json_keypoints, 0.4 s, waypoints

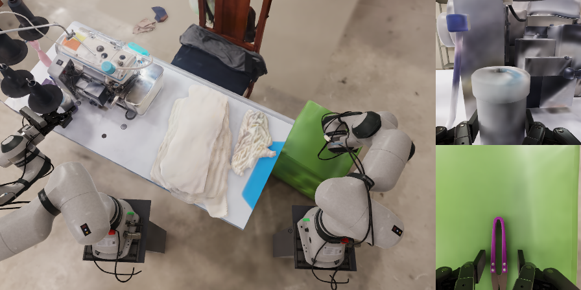R 475 -659 -358, 22 -12 -97, -48 -88 0, 45. L 474 668 43, 82 -55 -16, -56 -83 1, 59. Camera -152 -2 1289, 35 1 -94, 4 -100 0
{"right": {"points": [449.1, -645.4, -242.1, 490.6, -631.0, -358.4, 459.3, -687.8, -358.5]}, "left": {"points": [375.4, 733.6, 62.4, 451.7, 634.8, 43.0, 495.8, 700.8, 42.4]}}

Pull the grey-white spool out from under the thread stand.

{"right": {"points": [447.9, -644.7, -240.3, 489.1, -629.8, -356.7, 457.8, -686.7, -356.9]}, "left": {"points": [372.6, 733.3, 56.6, 460.7, 652.1, 36.0, 482.1, 684.7, 35.6]}}
